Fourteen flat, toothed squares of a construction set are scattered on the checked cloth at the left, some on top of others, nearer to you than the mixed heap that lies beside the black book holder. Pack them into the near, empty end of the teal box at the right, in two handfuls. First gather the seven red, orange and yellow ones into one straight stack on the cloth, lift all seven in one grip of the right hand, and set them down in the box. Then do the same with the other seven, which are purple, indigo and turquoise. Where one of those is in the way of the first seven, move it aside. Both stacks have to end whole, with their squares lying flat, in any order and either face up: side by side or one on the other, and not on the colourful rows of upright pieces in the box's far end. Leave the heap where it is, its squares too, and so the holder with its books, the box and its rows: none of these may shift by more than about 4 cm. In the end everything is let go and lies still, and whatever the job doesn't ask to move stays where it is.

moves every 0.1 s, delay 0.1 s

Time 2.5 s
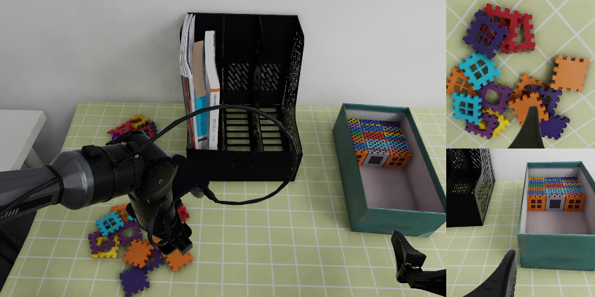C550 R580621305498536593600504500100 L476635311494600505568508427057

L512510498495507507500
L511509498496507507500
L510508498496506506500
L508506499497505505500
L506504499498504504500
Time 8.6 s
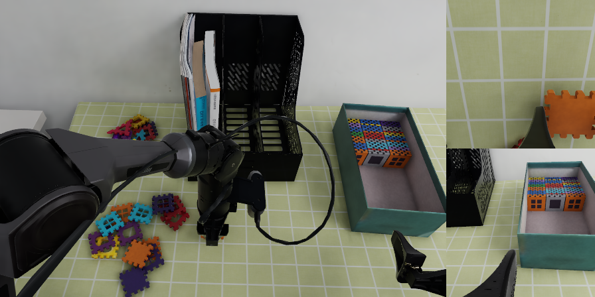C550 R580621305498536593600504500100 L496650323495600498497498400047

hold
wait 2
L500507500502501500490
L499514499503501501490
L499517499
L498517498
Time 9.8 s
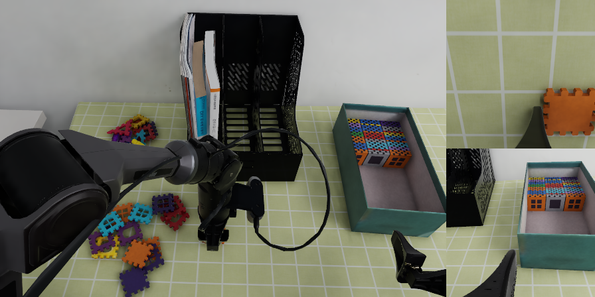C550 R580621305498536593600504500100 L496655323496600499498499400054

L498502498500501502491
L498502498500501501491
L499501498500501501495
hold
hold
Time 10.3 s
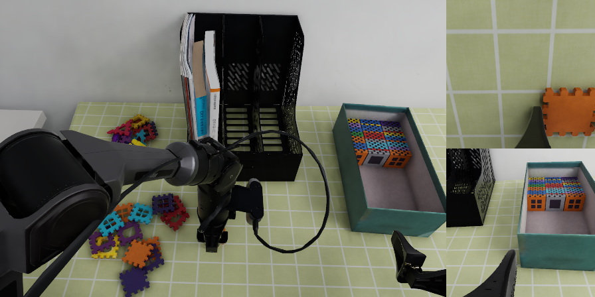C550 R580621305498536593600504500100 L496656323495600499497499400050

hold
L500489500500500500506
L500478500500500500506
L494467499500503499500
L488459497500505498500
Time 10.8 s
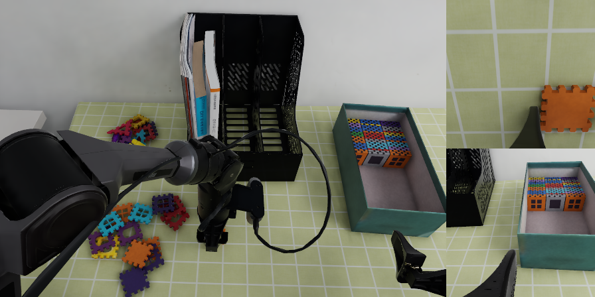C550 R580621305498536593600504500100 L496653322495600499496499400056

L478462493499508498500
L468469490498509499500
L461478486497509499500
L459484484497508498500
L459488484497508498500
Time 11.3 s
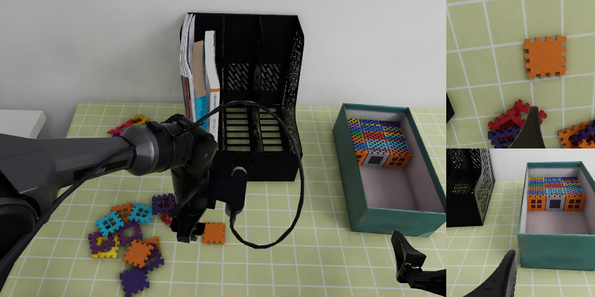C550 R580621305498536593600504500100 L486640320497600500484500401056

L459490484497508497500
L461492485497508497500
L465494486497508497500
L472496488498506498500
L478498490498505498500
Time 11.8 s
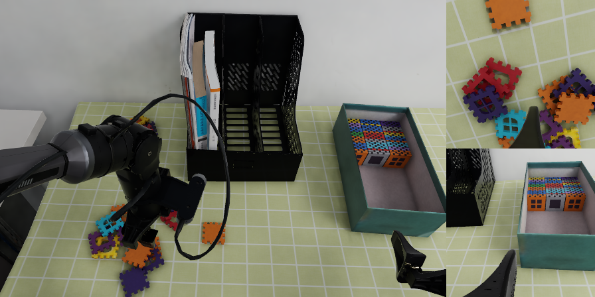C550 R580621305498536593600504500100 L469637315499600498473498404056

L482500491498504498500
L485500492498503498500
L488500493498503498500
L491500495499502498500
L492500496
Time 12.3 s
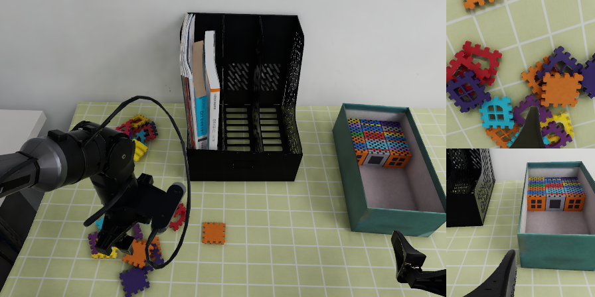C550 R580621305498536593600504500100 L462638312499600496467496406056

L496499497
L499501499
L501504500
L501505500
L501503500
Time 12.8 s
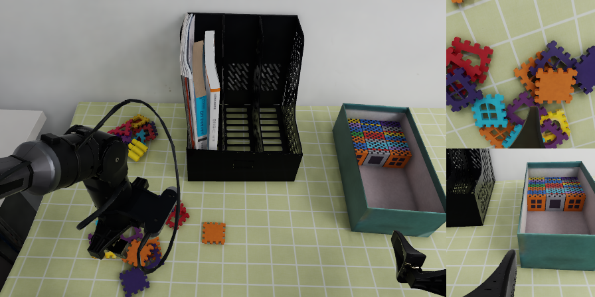C550 R580621305498536593600504500100 L460639311499600495466495406056

L501502500
hold
hold
L501515499497500495500
L500529499496500492500
L502533499497500493500
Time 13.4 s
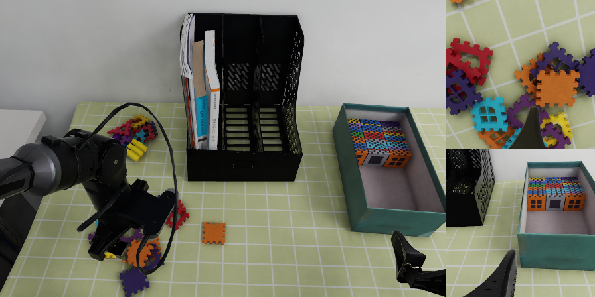C550 R580621305498536593600504500100 L460642311502600494466495406056

L503529499499500496500
L504519500
L503512500
L502506500
L502504500
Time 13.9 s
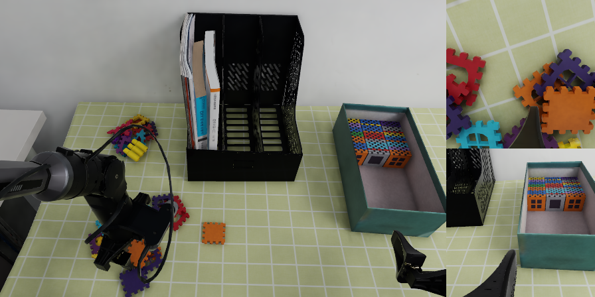C550 R580621305498536593600504500100 L460651311506600493466495406056

L502502499
L502501499
hold
hold
L501500499500500499479
L501500499500500500479
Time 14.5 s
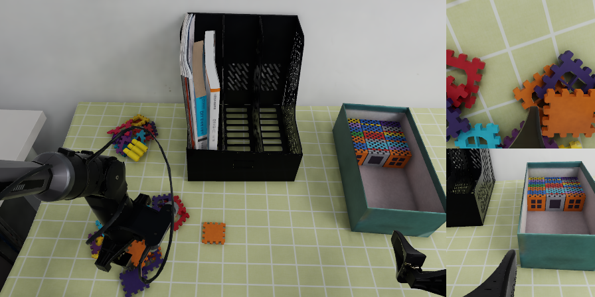C550 R580621305498536593600504500100 L460652311507600493466495406051

L500500500500500500490
hold
hold
hold
L500487501
L500475500
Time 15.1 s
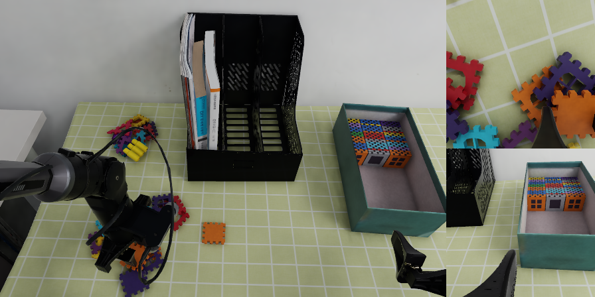C550 R580621305498536593600504500100 L460652310507599492466495406035

L512472505501496501500
L523475509501493503500
L533483512501491504500
L537489514501490505500
L537495514500489505500
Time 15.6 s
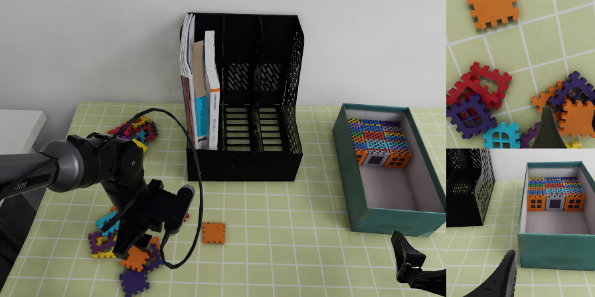C550 R580621305498536593600504500100 L470644314506600495473497404035

L537497514500489505500
L537498514501489505500
L535498513501490505500
L524498509501492505500
L519499508501493504500
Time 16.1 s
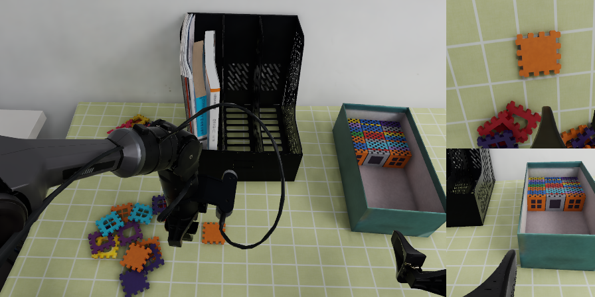C550 R580621305498536593600504500100 L486643319502600497487497401035

L516500508501494504500
L516500508501495503500
L513499507500496503500
L510499505500497503500
L507501504500498503500
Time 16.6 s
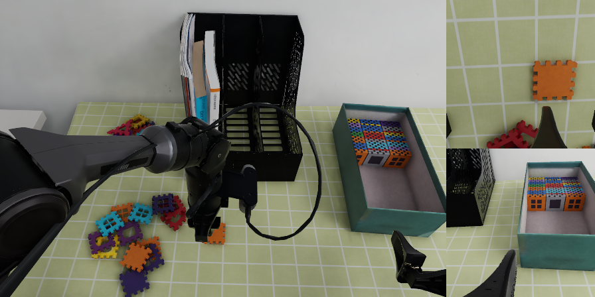C550 R580621305498536593600504500100 L494644322499600497495497400035

L505503503501498502500
L504504503
L504504504501498502500
L505504505
L503501505
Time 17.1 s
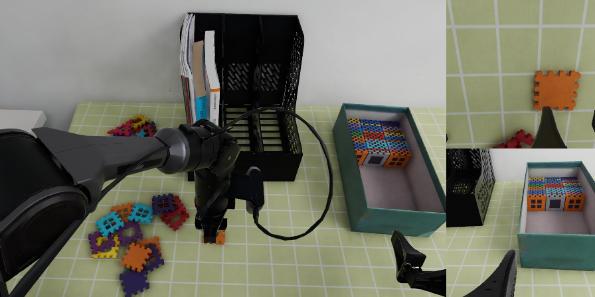C550 R580621305498536593600504500100 L496647322496600496497496400035

L502499504
L501498504
L501497504
L501497504
L501497504
L500498503
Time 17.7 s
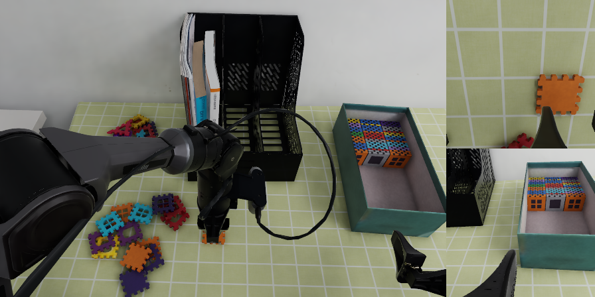C550 R580621305498536593600504500100 L496647322496600496498496400035

hold
hold
hold
hold
L494487497500503499521
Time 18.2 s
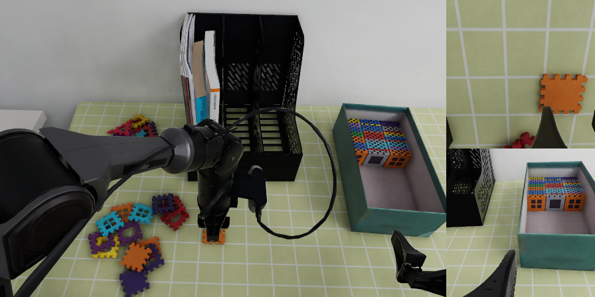C550 R580621305498536593600504500100 L496647323495600498498498400035

L487475495500506498521
L476471490499509498510
L465474486498510499500
L459482482497510499500
L457487480497509498500
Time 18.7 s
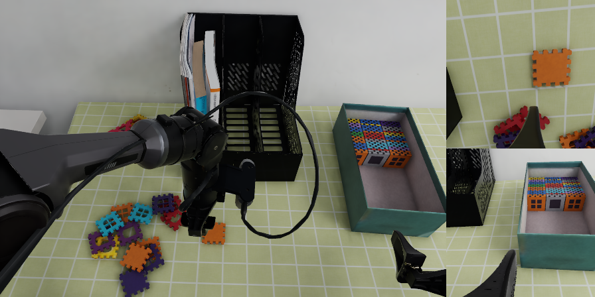C550 R580621305498536593600504500100 L490638322498600500488499401056

L457491480497509498500
L458494480497509497500
L459497480497510497500
L463499482498509497500
L473499486498507498500
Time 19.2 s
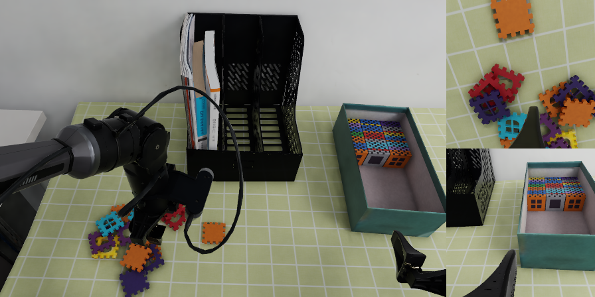C550 R580621305498536593600504500100 L474635316500600497476497403056

L478501488499505498500
L481503489499504497500
L483504490498504497500
L486503492499504497500
L489502494499503498500
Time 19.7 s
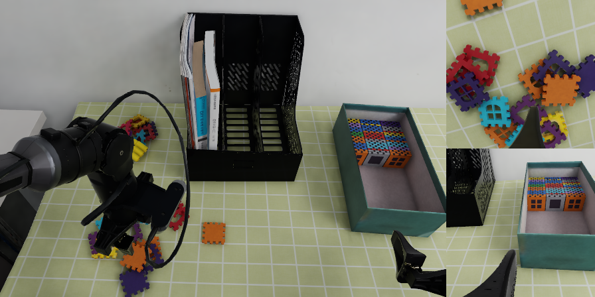C550 R580621305498536593600504500100 L463635311501600495468496405056

L492502494
L495505495
L497507496
L498509497500500498500
L498509497
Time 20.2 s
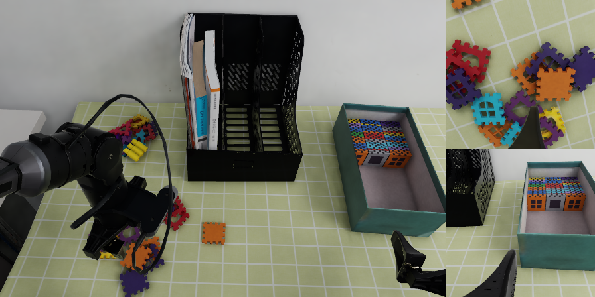C550 R580621305498536593600504500100 L460636310501600495465496406056

L499507497
L500504497
L500503497
L500503497
L500503497
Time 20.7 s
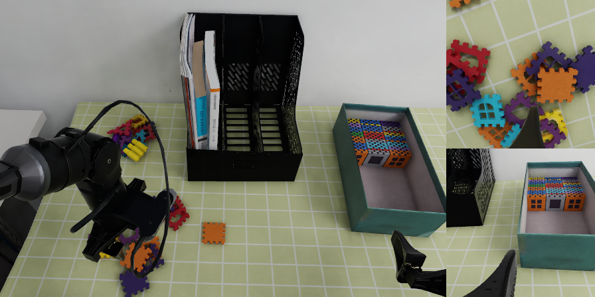C550 R580621305498536593600504500100 L459638310502600496465497407056

L500502497
L500502498
hold
hold
hold
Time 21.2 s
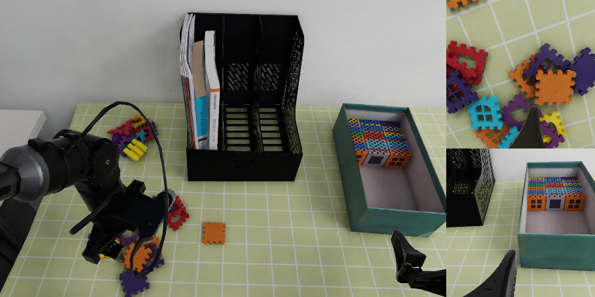C550 R580621305498536593600504500100 L459638309503600495465496406056

hold
L500511499500500498500
L500520499500500497500
L500524500500500496500
L500521501501500497500
L501513501
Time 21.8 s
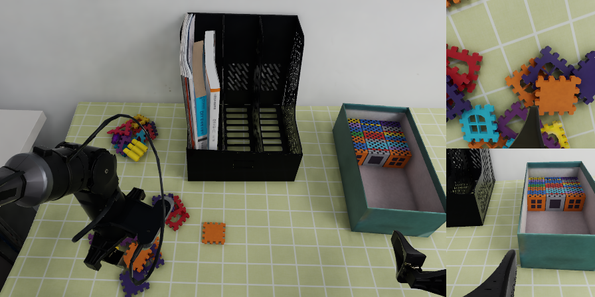C550 R580621305498536593600504500100 L459643308506600494465497406056

L501510501
L501510501
L501510500
L502510499
L502508500
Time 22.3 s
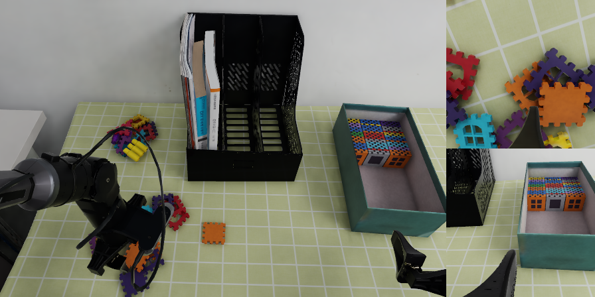C550 R580621305498536593600504500100 L459648309507600495466498406056

L502508500
L502508499
L502506499
L502504499
L502502499
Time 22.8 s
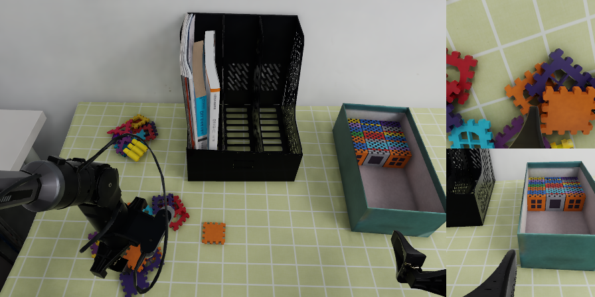C550 R580621305498536593600504500100 L459651309507600496467498406056

L502501498
L502501498
L502501498
hold
hold
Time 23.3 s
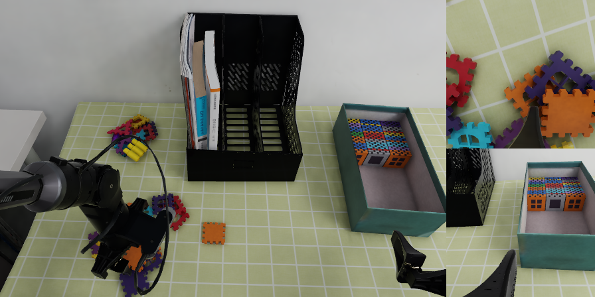C550 R580621305498536593600504500100 L460652309507600496466498406056

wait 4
L500501500
hold
hold
L500500501500500500479
L500500500500500500479
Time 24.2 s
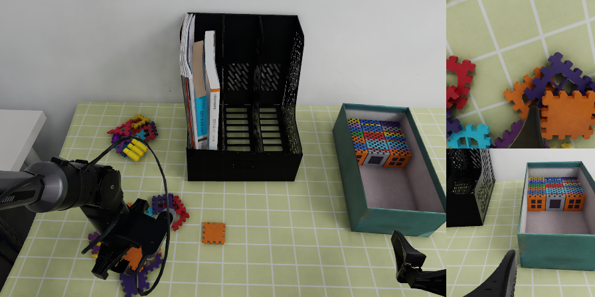C550 R580621305498536593600504500100 L460652308507600496466498406056

L500500500500500500489
L500500500500500500489
L500500500500500500489
L500487500
L500474500
L512471506500497501490
L523474511500493503490
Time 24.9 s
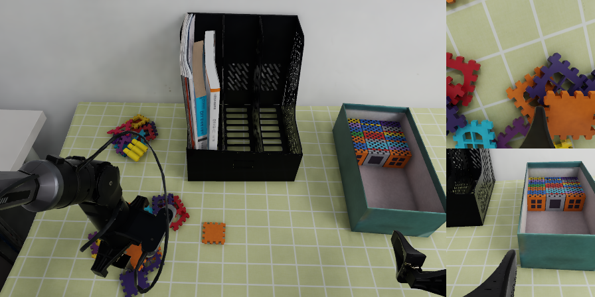C550 R580621305498536593600504500100 L461649309508600496466499406046

L532483514501491504490
L535489516500489505490
L536494516500489505490
L536496516500489505490
L536497516500489505490
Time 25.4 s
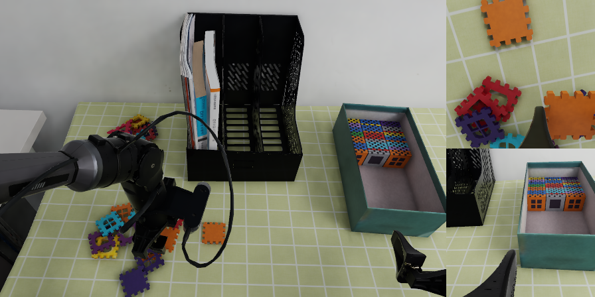C550 R580621305498536593600504500100 L476643315505600497478498402046

L535498517500489505490
L523498512500492504490
L519498510501494504490
L518499510501494504490
L519499510501494504490
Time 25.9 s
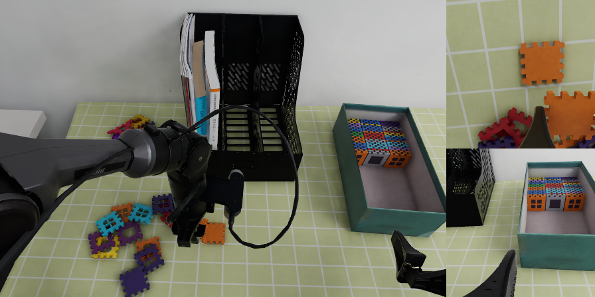C550 R580621305498536593600504500100 L488644319501600497489497401046

L515498509501495503490
L511499508501496503490
L508499507501497503490
L507500506501498503490
L506499505501498502490
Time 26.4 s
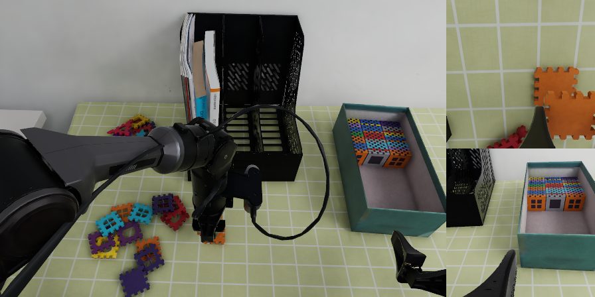C550 R580621305498536593600504500100 L495645322498600498496498400046

L504498505
L501500504
L499503503
L499504503
L499502503
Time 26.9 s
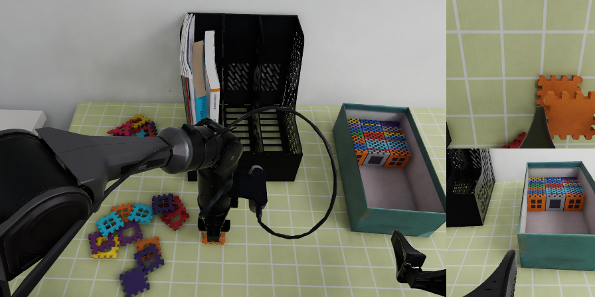C550 R580621305498536593600504500100 L497647323497600497498497400046

L498500503
L499499503
L499499503
L499499503
L499499503
L499499502
L499499502
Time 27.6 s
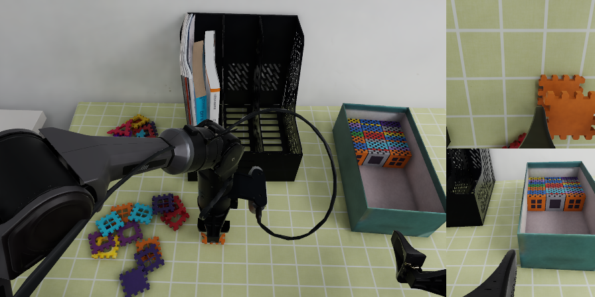C550 R580621305498536593600504500100 L497647323496600497498497400046

hold
hold
hold
L501507498500499499490
L502516496500499497490
L502519497
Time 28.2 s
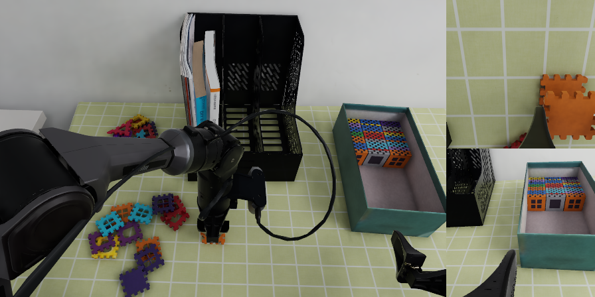C550 R580621305498536593600504500100 L496648323496600498498498400046

L502518498
L502512498
L502508498
L502504498498499499514
L502503498
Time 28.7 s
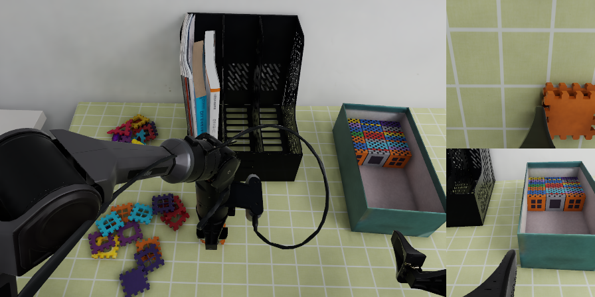C550 R580621305498536593600504500100 L496653323497600499498499400046

L502502498
L502501498499500500491
L502501498499500500491
L501501499499500500495
hold
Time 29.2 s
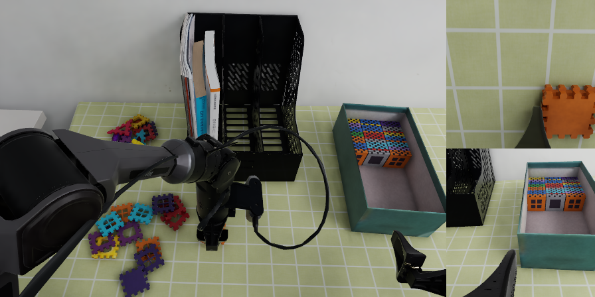C550 R580621305498536593600504500100 L496654322497600498499498400051

hold
hold
L501488501500500500506
L501477500500500500506
L492470494501496500500
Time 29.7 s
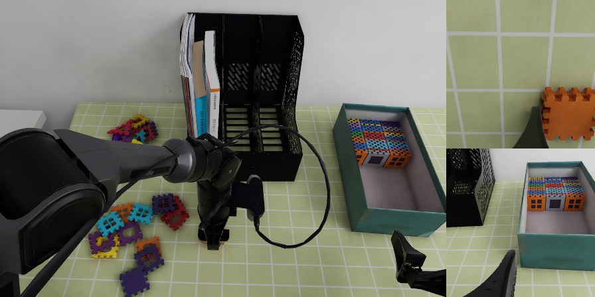C550 R580621305498536593600504500100 L497653323498600498499498400054

L482466487502492500500
L472473481503488500500
L464481476502487501500
L461488475502487502500
L461491476503487501500
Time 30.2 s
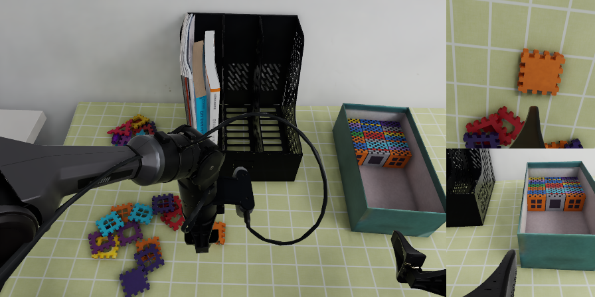C550 R580621305498536593600504500100 L490642316499600500510500400055

L460493477504486501500
L460494478505486501500
L460496479505486501500
L462498481505487500500
L473499488504490500500
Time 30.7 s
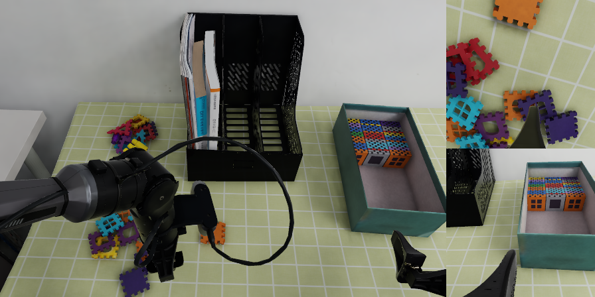C550 R580621305498536593600504500100 L475639304497600503527504404055

L476500490504492500500
L478500491504492500500
L477501490504492500500
L481501492503493501500
L484502494503494501500
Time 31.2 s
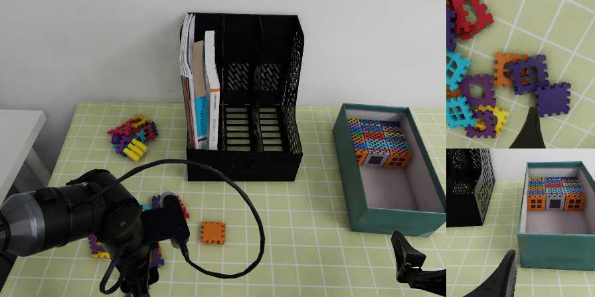C550 R580621305498536593600504500100 L467639299497600506536506407055

L486502496503495500500
L487503497503496500500
L488503498503496500500
L491502500502497501500
L494504501
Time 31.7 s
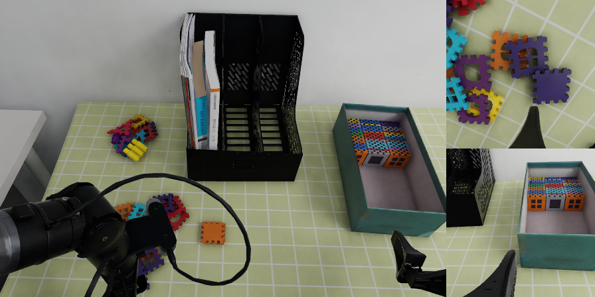C550 R580621305498536593600504500100 L462640296497600507541508409055

L496506502
L496508502
L496507502
L496505502
L496503502
